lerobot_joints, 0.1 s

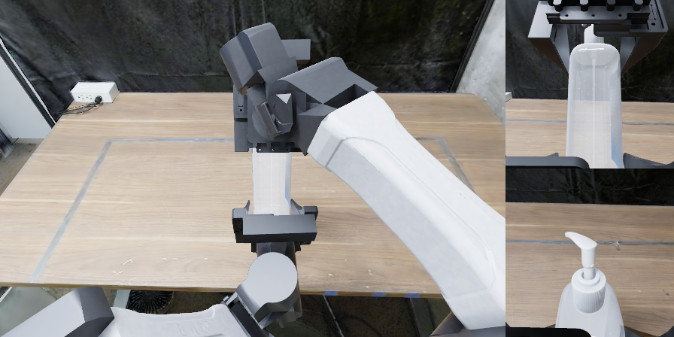R joints 38 117 131 -59 28 25, 435 4 283, 78 1 -62, 1 -100 0, 66. L joints -52 101 42 69 -54 8, 373 4 189, 99 4 10, 4 -100 0, 74. Camera 38 21 643, 69 3 -73, 2 -100 -2
{"right_j1.pos": 37.6, "right_j2.pos": 117.2, "right_j3.pos": 131.4, "right_j4.pos": -59.3, "right_j5.pos": 28.3, "right_j6.pos": 25.2, "right_grip.pos": 89, "left_j1.pos": -51.8, "left_j2.pos": 101.2, "left_j3.pos": 42.4, "left_j4.pos": 68.6, "left_j5.pos": -53.8, "left_j6.pos": 7.8, "left_grip.pos": 100}

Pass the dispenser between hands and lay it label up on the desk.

{"right_j1.pos": 37.7, "right_j2.pos": 117.7, "right_j3.pos": 131.9, "right_j4.pos": -60.0, "right_j5.pos": 28.4, "right_j6.pos": 24.9, "right_grip.pos": 34, "left_j1.pos": -50.6, "left_j2.pos": 101.4, "left_j3.pos": 43.7, "left_j4.pos": 66.7, "left_j5.pos": -51.5, "left_j6.pos": 6.2, "left_grip.pos": 100}
